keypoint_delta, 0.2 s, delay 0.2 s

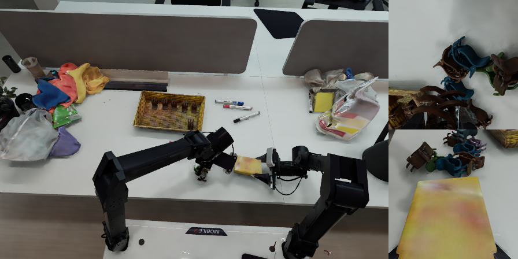R 245 844 388, -92 33 20, 22 3 98, 60. L 66 775 409, 13 89 45, -42 46 -79, 19. Camera 896, 1 83 56, 100 -1 0

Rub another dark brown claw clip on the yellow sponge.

R500500500508501539491499462 L536531459551433591509415571
